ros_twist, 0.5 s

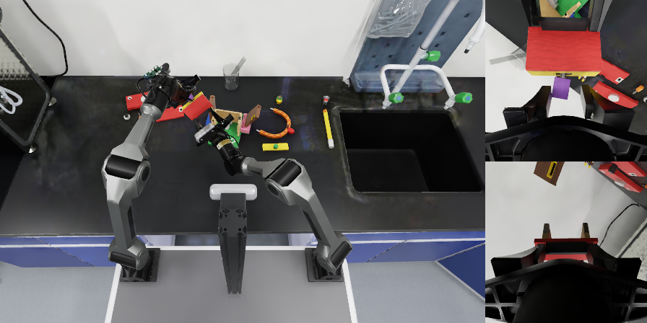R 476 103 189, 85 52 8, -44 79 -43, 58. L 523 165 247, 58 -11 -80, -46 78 -44, 39. Camera -199 -12 1038, 50 -2 -87, -1 -100 2

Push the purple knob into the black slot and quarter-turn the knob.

right_twist: {linear: {x: 0.000, y: 0.000, z: 0.000}, angular: {x: 0.00, y: 0.00, z: 0.00}}
right_gripper: {position: 0.017}
left_twist: {linear: {x: 0.000, y: -0.006, z: -0.013}, angular: {x: 0.01, y: 0.02, z: -0.02}}
left_gripper: {position: 0.000}
